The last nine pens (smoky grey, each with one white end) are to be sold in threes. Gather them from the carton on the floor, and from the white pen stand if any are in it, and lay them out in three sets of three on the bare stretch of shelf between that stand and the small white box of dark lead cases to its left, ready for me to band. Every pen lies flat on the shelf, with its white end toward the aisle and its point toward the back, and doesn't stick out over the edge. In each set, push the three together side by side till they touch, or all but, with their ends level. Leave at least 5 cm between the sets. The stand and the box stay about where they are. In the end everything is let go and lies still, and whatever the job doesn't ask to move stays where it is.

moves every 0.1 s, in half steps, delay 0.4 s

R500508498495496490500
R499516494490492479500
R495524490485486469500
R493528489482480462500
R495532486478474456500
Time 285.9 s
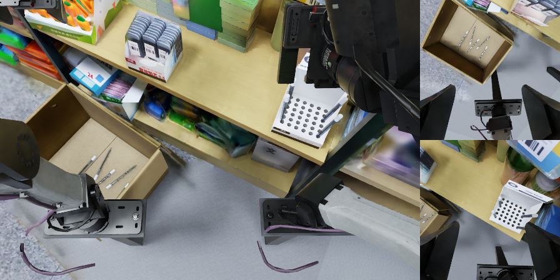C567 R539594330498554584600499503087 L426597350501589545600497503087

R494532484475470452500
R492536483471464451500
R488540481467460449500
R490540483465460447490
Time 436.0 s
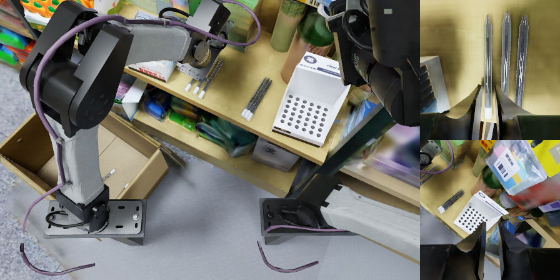C567 R547580328499542591592464518015 L490669373509587549588517455016

L490448485509500493500
L493432489513500491500
L512418499514500481500
L524416502511502473500
L530456499499502472517
L536492498489504471517
L540504498485504473528
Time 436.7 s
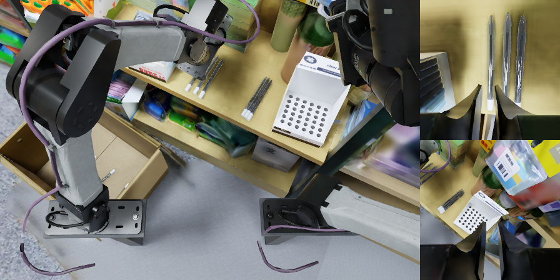C567 R547580328499542591592464518015 L490663373511584553588516456016

L542508498486506475519
L534522495484506483529
L525532493485504489518
L516522494489504495510
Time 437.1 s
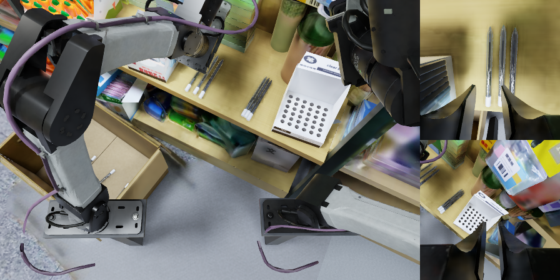C567 R547580328499542591592464518015 L492658374518582554590508457036

L507508493496504498500
L508496495
L508494495
L508494495
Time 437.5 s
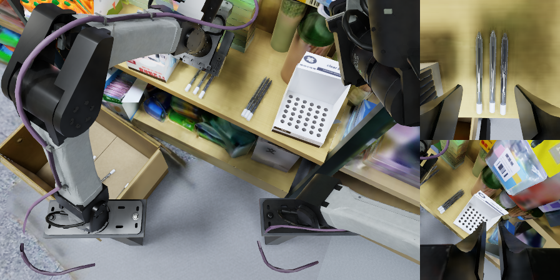C567 R547580328499542591592464518015 L495661374523584550590501457068

L508494495
L510494495500504496500
L508494495
L508494495
L508494495
L508494495
L508494495
L508494495
L508494495
L506494495
L506494495
L504494498
L504494498
L502494498
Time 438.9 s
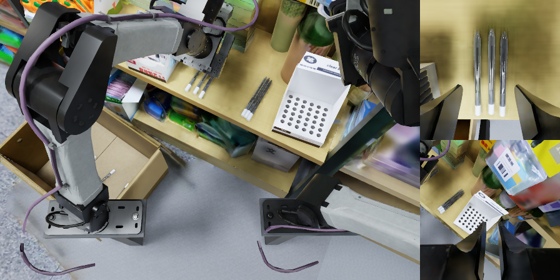C567 R547580328499542591592464518015 L496662374523584549590500456068

L502494498
L502494498
L502494498
L502494498
L502494498
L502494498
L502496498
L502510500498500500500
L504524500494500503500
L506532499494502505500
L506540499492502505500
L504544500491502507500
L504544500491500507500
L504538502492500505500
L502536500492500505500
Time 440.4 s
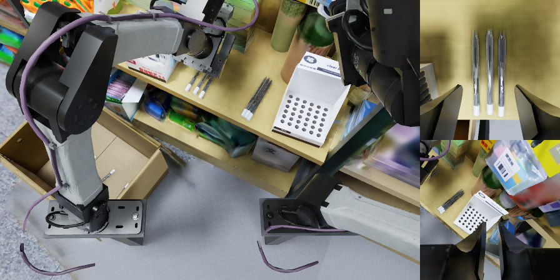C567 R547580328499542591592464518015 L496663374524585548590500456068

L502534498492500505500
L502532500494500505500
L502532500494502505500
L502532500494502505500
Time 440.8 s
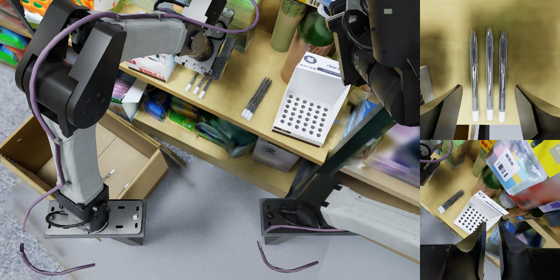C567 R547580328499542591592464518015 L496666374523586545590500456068

L500526500494500505500
L498522500494500505500
L498518502
L498520500494500505500
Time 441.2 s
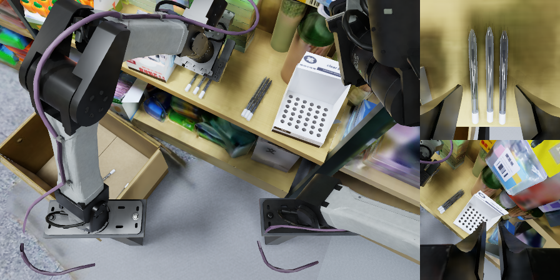C567 R547580328499542591592464518015 L496668374522587544590500456068

L498522496494500505500
L497524494494500505500
L497526494492500505500
L497526494492500505500
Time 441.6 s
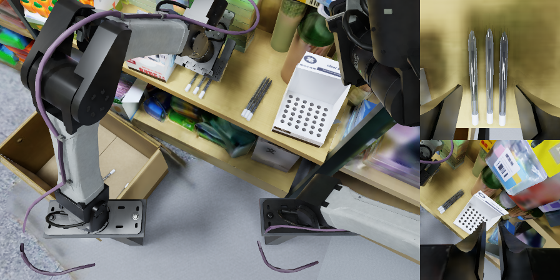C567 R547580328499542591592464518015 L496668374522587545590500456068

L497526494492500505500
L497526494492500505500
L497526494492500505500
L497522492494500505500
L497514492
L497508494
L495508494
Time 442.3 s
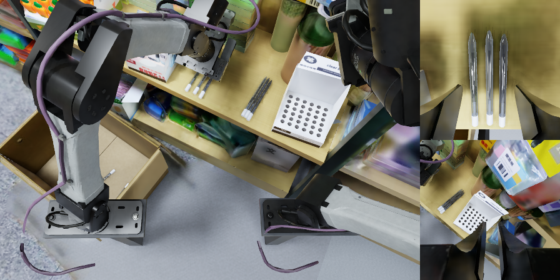C567 R547580328499542591592464518015 L496668375522587544590500456068

L495508494
L495508494
L495508494
L495508494
L493506495
L493506495
L495506494
L495506494
L498504498498500500489
L500502502500500500489
L500502500500500500479
L500502500500500500485
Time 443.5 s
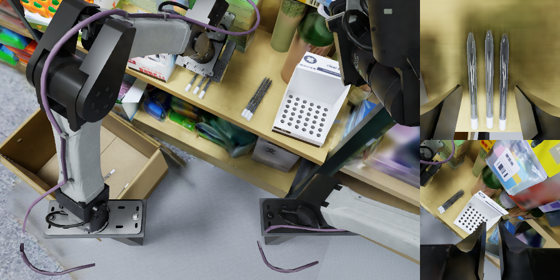C567 R547580328499542591592464518015 L496670374521588543590500456068

L498502500500500500491
L498500502
L498502500
L500502500
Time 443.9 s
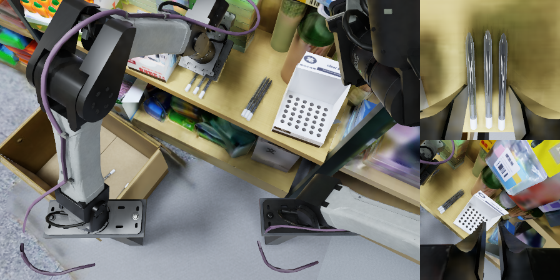C567 R547580328499542591592464518015 L497670374522588543590499456048

L500502500502500502486
L498502500502500502486
L498502502502500502484
L498502502500500502492
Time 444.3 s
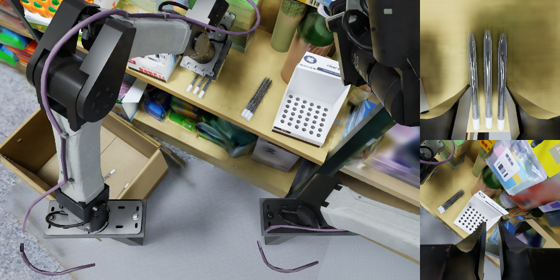C567 R547580328499542591592464518015 L497670374522588543590499456044

L498502502500498502495
hold
hold
hold
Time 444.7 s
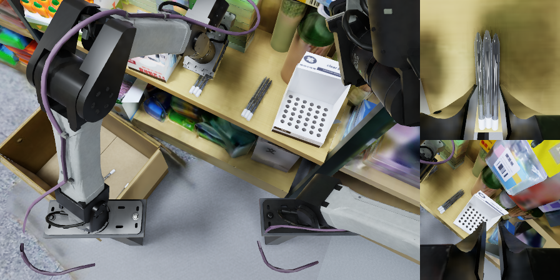C567 R547580328499542591592464518015 L497670374522588543590499455026

L490506503
L482512504498496502500
L475510507498494502500
L471510507498492502500
L461510508498490502500
L453508511498488502500
L453508511498488504500
L460508506498490504500
L476508502498494504500
L486506503500496502500
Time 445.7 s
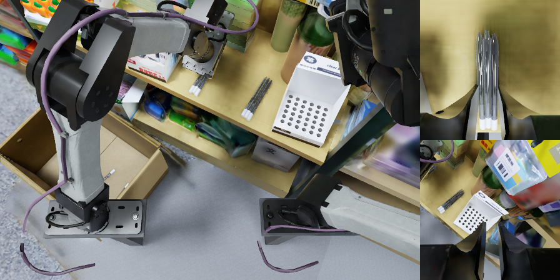C567 R547580328499542591592464518015 L496670375522588543590499457024

L486506503
L486506503
L486506503
L486506503
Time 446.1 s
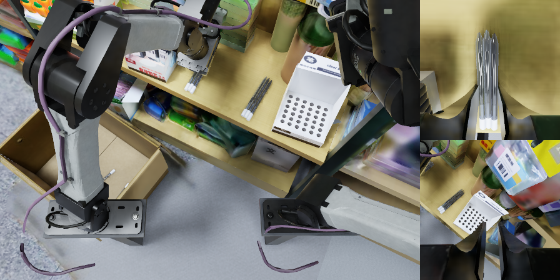C567 R547580328499542591592464518015 L493670377521588544591499460024

L486506503
L486506503
L486506503
L488506501
L492506499
L492506499
L492506499
L492506499
L492506499
L494506499
L492506499
L494506499
L494506499
L494506499
L494512499498500502500
L494518499496498502500
L492518499
L490516501
L488516501
L486516501
L492510501498498502500
L496502498
L498504498
